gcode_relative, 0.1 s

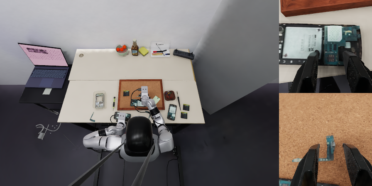R 412 -29 55, 74 4 -67, 5 -100 0, 33. L 199 131 18, 64 -8 -77, -12 -99 1, 33. Camera -46 -2 1002, 44 1 -90, 1 -100 -1

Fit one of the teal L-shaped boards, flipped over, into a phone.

T1 G91 G1 X0.0 Y0.0 Z0.0 A0.0 B0.0 C0.0 S34.2
T2 G91 G1 X-0.4 Y0.6 Z-0.4 A0.2 B-0.1 C0.1 S33.7
